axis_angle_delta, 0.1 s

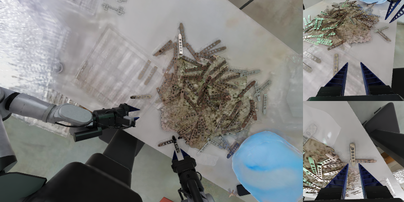R 183 -286 65, 10 13 -99, -78 62 0, 33. L 251 24 74, 36 -68 -64, -89 -46 0, 42. Camera 449 70 756, -15 -10 -98, 54 -84 0

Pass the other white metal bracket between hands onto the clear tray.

right position: 0.1 -0.1 -2.2; rotation: -0.18 -0.88 -0.43 0.1; gripper: 3.4
left position: 0.0 0.0 0.0
